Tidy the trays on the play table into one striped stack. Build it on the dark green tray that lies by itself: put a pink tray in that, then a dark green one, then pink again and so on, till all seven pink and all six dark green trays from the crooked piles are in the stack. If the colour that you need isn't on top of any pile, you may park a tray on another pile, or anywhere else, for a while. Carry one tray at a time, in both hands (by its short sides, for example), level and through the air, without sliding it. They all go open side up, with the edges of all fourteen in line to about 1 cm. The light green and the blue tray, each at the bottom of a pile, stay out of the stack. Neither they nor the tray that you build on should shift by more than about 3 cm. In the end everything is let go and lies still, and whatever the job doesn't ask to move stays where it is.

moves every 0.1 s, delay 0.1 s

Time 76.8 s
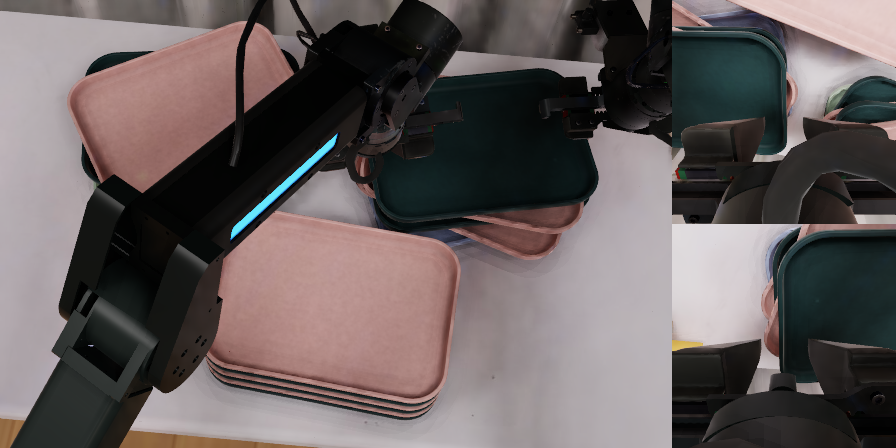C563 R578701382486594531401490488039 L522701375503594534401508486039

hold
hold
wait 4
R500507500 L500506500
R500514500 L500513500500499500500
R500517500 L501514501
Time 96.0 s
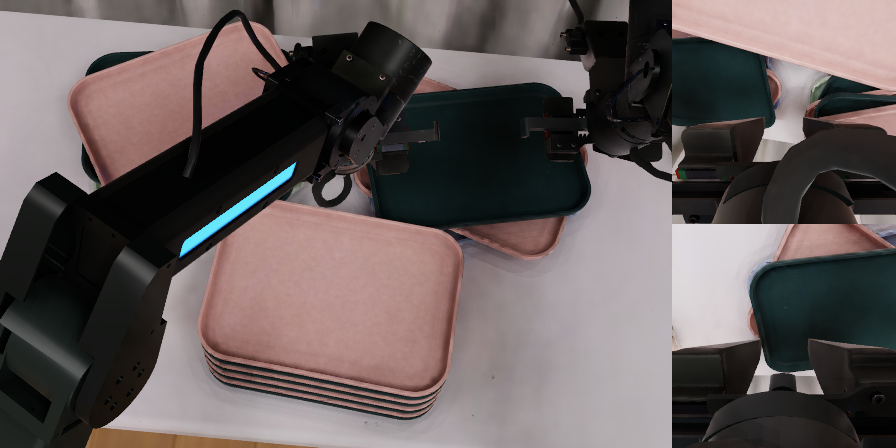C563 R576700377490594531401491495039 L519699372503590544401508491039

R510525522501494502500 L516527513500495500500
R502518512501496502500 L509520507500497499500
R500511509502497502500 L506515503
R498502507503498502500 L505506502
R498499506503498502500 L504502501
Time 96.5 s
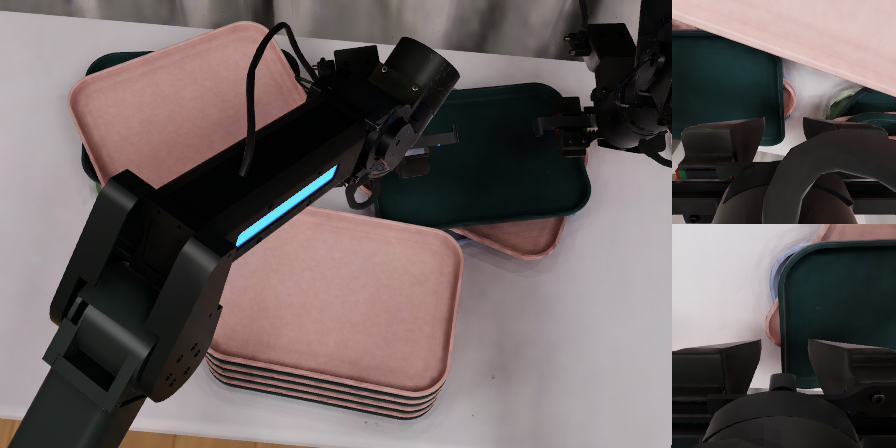C563 R579709381488595529401491490039 L522708375501590543401508487039

R498498505502499502500 L504500501
R497498504 L504500501
R497498503 L504499501
R497498503 L503500500
R498498503 L503500500
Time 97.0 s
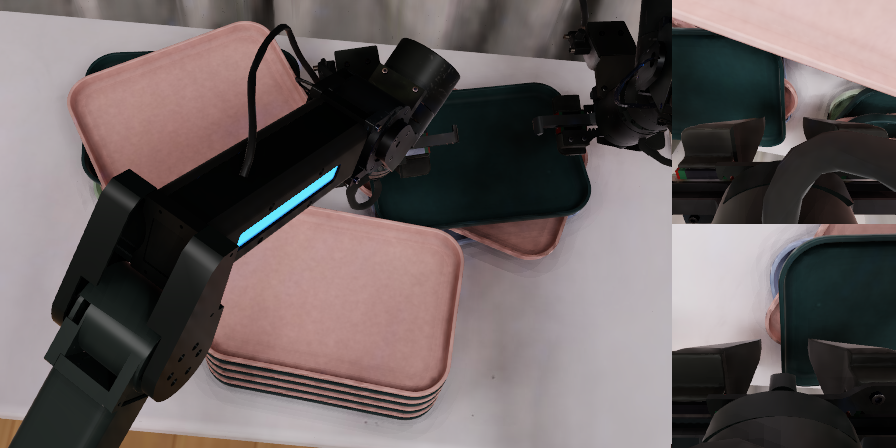C563 R579709382488594530401490490039 L522709376502590543401508486039

R499499502 L502500500
hold
hold
hold
hold
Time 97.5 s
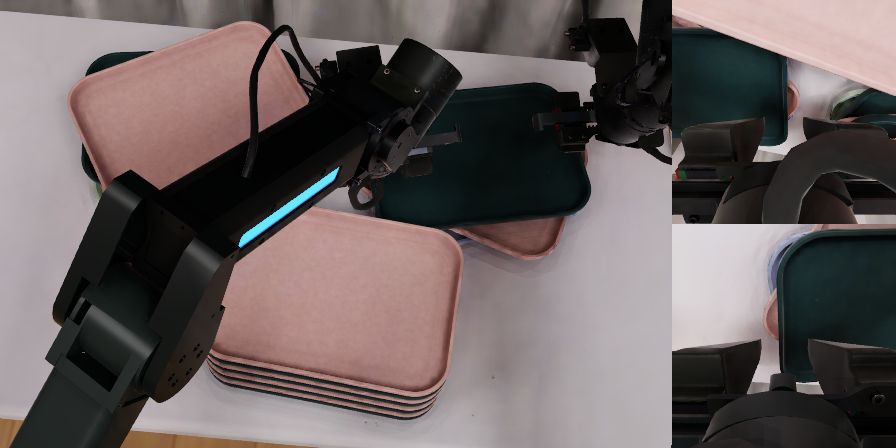C563 R578709383487594531401489489039 L523708376502590544401509486039

R500508500 L500507500
R500515500 L500514500500499500500
R500516499 L500516499
R500512500 L500513500
R500505501 L500505501
R500502501
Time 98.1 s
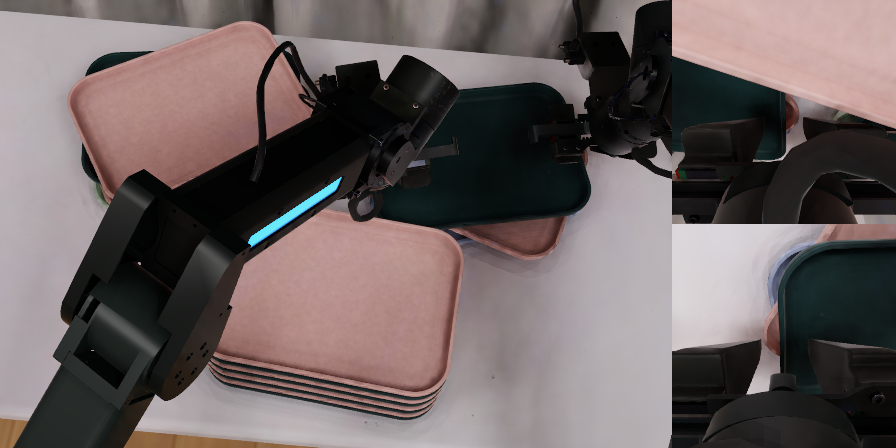C563 R578714383486594531401489489039 L523714375502590543401509486039

hold
hold
R500500500500499500461 L499499501500500501461
R500500500500499500461 L500499501500500501461
R500500500500500500475 L499500500500500501475
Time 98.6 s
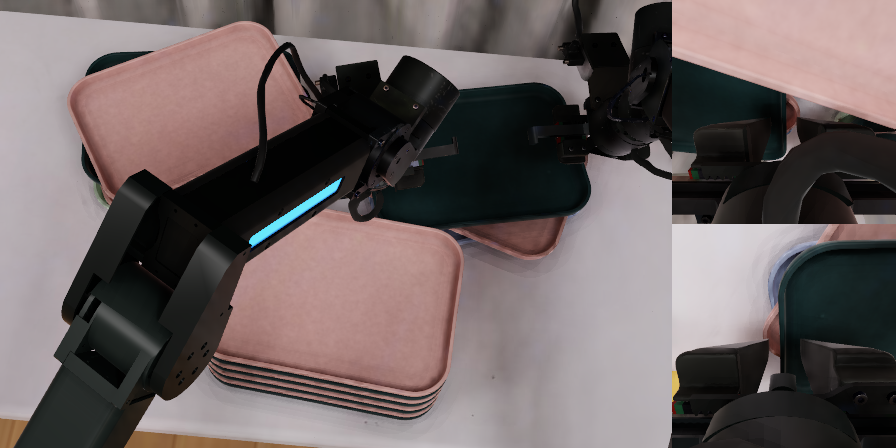C563 R578714383486594531401489489016 L523714376502590544401509485016

R500500500500500500494 L499501499500500500494
R500500500500500500494 L500501499500500500495
R500500500500500500494 L500501499499500500495
R500499500
hold
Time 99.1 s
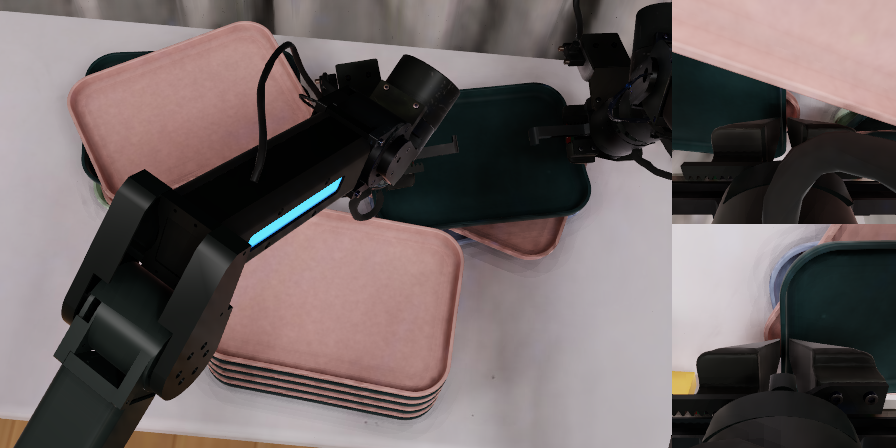C563 R579714383486594531401489489006 L523714376501590544401509485006

L500500499
hold
R500494500 L500495499
R500489500 L500490499
R500474500 L500474499
R500458502 L499460500
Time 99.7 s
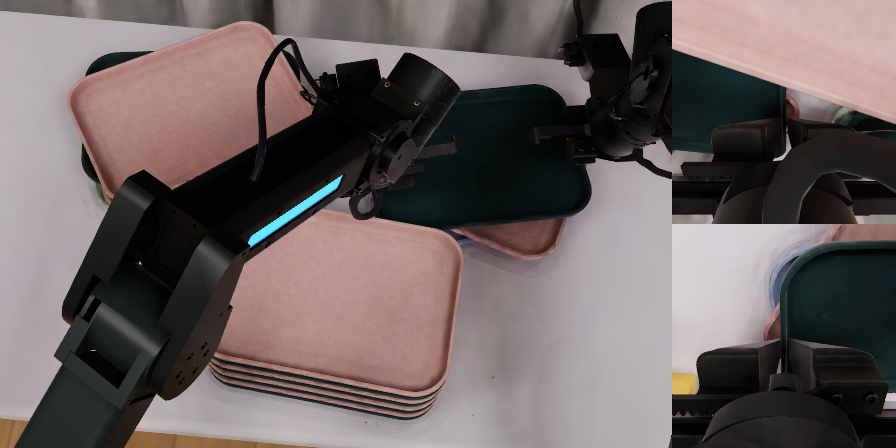C563 R579713382486595529401489489006 L523713375501591542401508485006

R499445502 L498447501
R497443499 L497443499
R489457485501502500494 L488457489501503501495
R481471474500504500494 L480471482501505501495
R472485461500508500494 L471484474501508501495
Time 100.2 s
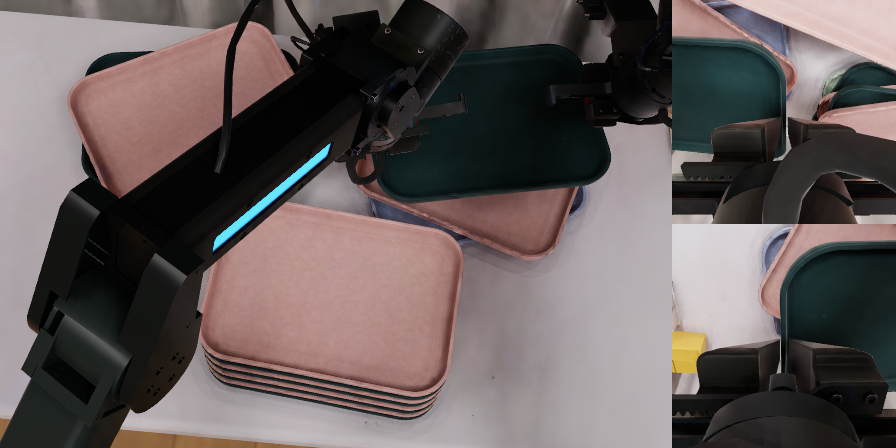C563 R576693379486594531401489490006 L520693372502590543401509486006

R466490454502510500494 L466490472502510501495
R463490451503511500494 L463491470503511500495
R462490452504511499494 L463491471504510500495
R461491451504511499494 L462492470504510500495
R462493450503511500494 L463493470504511500495
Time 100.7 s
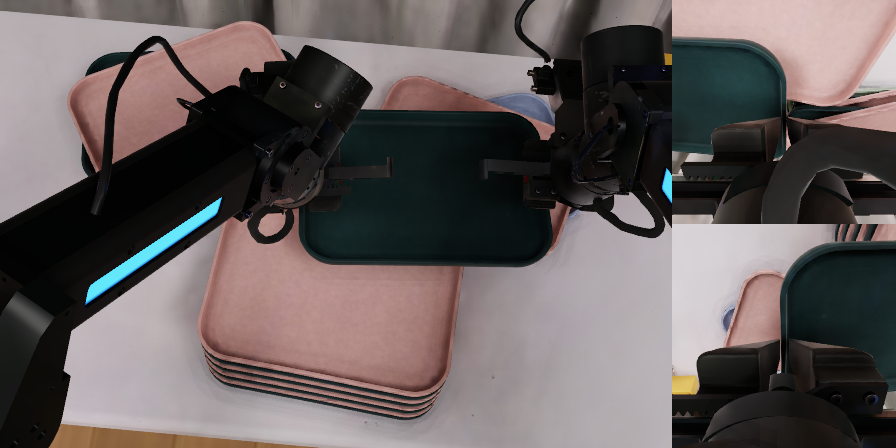C563 R557690351492595531401490505006 L501690353508591540400509502006

R463496452503511500494 L464495471504511500495
R463499453503511500494 L466497472504511500495
R470504461503510500494 L473502478504509500495
R477507470503508500494 L479505483504508500495
R488508485503506499494 L489506493504505499495
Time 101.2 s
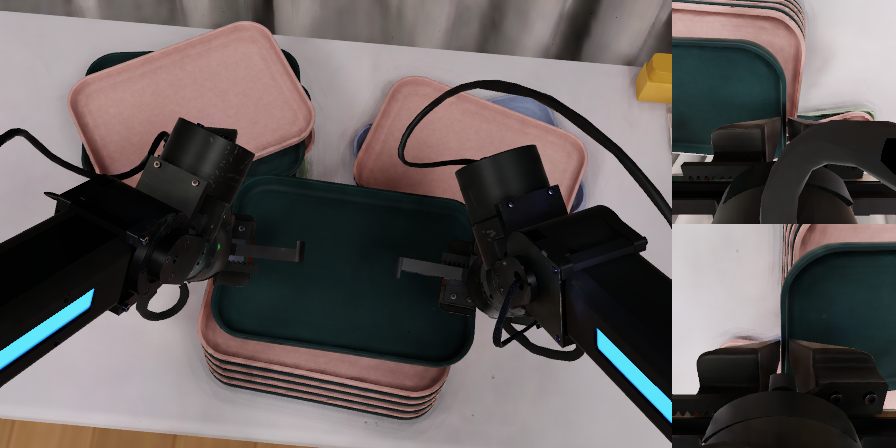C563 R540692329496595532402490518006 L485693338514591538402509515006

R495507496503504499494 L495505500505503500495
R500502502503503499494 L500500505505502500495
R501499503503502500494 L500496506504502500495
R501497504503501499494 L501494506504501500495
R501497504 L501494505503501500495
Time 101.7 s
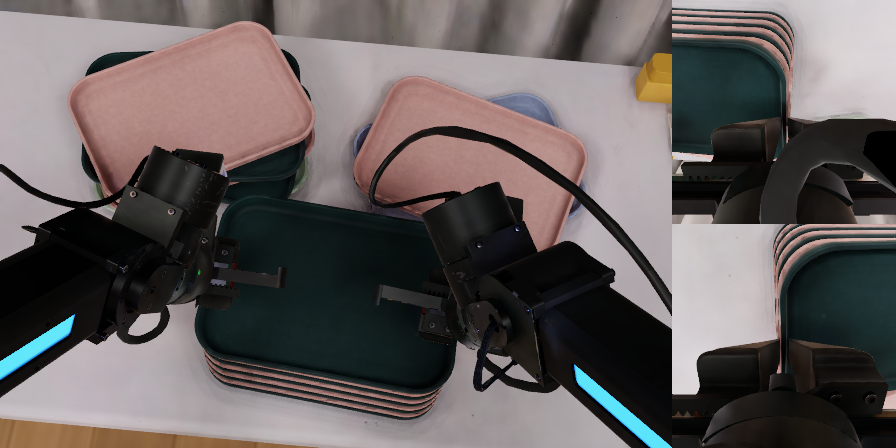C563 R539695327497594533403490520006 L484696337515591539402509517006

R502497503 L501494505503501500495
R502497503 L501494505503501500495
R502497503 L501495504
R501498502 L500496502
R501499501 L500497501
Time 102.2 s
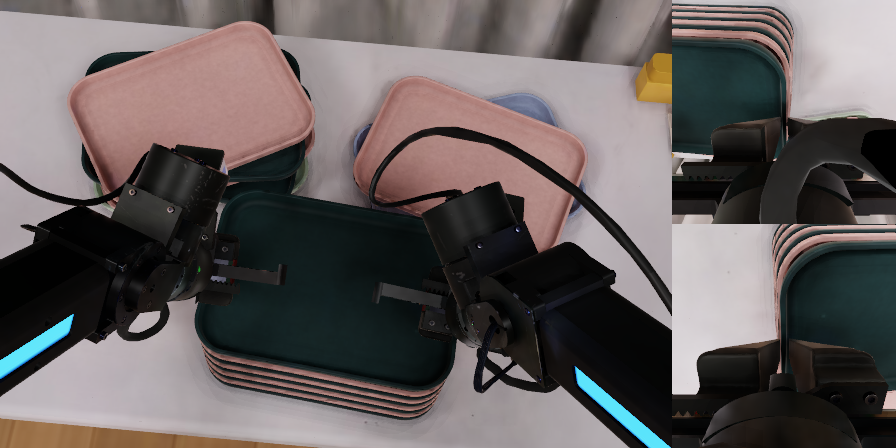C563 R539694327497594534403489521006 L484695338515590541402509517006

R502499501 L501499501
R502500500
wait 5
R501505500 L500504499
R501509501499499500494 L500508499499499500495
R501510501 L500509499
